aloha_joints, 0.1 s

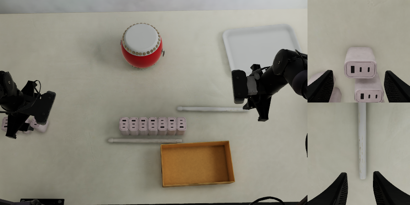R joints -8 110 -70 13 57 -100, 348 -267 92, 0 17 -99, 100 4 0, 29. L joints 10 95 -52 0 50 111, 269 365 81, 0 0 -100, -99 15 0, 61. Camera 17 -13 858, 38 3 -93, 5 -100 -1
[0.168, 1.659, -0.900, -0.006, 0.867, 1.943, 0.61, -0.141, 1.912, -1.214, 0.229, 0.994, -1.743, 0.29]

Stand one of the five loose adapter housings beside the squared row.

[0.170, 1.727, -0.839, -0.001, 0.742, 1.943, 0.62, -0.141, 1.912, -1.214, 0.229, 0.994, -1.743, 0.30]
